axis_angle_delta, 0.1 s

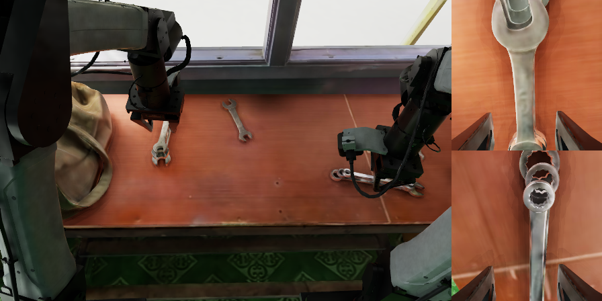R 238 -307 34, -5 4 -100, 97 -22 -6, 47. L 370 120 45, 7 0 -100, -11 -99 -1, 47. Camera -84 11 554, 60 -4 -80, -4 -100 2

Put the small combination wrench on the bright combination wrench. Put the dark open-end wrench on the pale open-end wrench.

right position: 1.6 -1.1 3.7; rotation: -0.23 -0.23 -0.94 8.1; gripper: 4.8
left position: 1.3 -1.6 3.3; rotation: -0.14 -0.44 0.89 3.3; gripper: 4.8
